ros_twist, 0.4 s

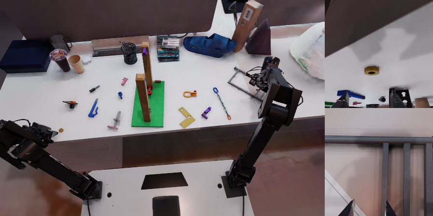R 441 -533 61, 43 -33 -84, -67 -74 -5, 28. L 270 512 48, 48 -30 -82, 52 85 -1, 41. Camera -145 8 863, 52 -3 -85, -8 -100 -2

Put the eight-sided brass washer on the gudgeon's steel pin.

right_twist: {linear: {x: -0.002, y: 0.001, z: 0.000}, angular: {x: 0.00, y: 0.01, z: 0.00}}
right_gripper: {position: 0.029}
left_twist: {linear: {x: 0.000, y: 0.000, z: -0.001}, angular: {x: 0.00, y: 0.00, z: 0.00}}
left_gripper: {position: 0.041}
